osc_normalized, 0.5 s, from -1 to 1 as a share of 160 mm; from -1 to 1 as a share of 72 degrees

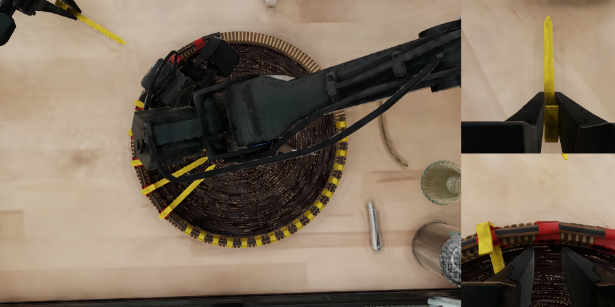R -31 80 43, 37 49 -79, 80 -61 0, 20. L 83 217 54, -35 -55 -76, -85 53 1, 7. Camera -127 -4 701, 0 -1 -100, -2 -100 1

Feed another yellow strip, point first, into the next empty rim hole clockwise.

[0.006, 0.006, 0.000, 0.000, 0.000, 0.000, 0.47, -0.183, -0.168, -0.041, -0.005, 0.000, -0.048, 1.00]
